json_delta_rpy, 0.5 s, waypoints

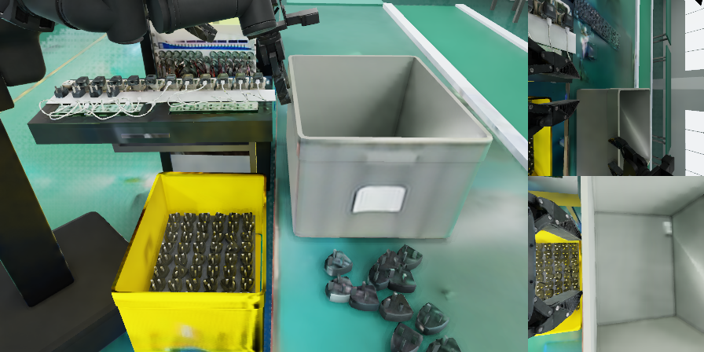R 433 -609 263, 21 -21 -96, -71 -70 0, 87. L 456 -275 351, 61 -62 -50, -72 -70 -1, 40. Camera -255 -1231 687, 56 58 -59, 72 -70 0

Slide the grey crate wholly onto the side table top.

{"right": {"position": {"x": -21.8, "y": 21.2, "z": 38.0}, "rotation": {"roll": -0.1, "pitch": 0.1, "yaw": -0.1}, "grip": 0.80}, "left": {"position": {"x": -0.5, "y": -0.3, "z": -0.3}, "rotation": {"roll": 0.0, "pitch": 0.1, "yaw": -0.1}, "grip": 0.38}}
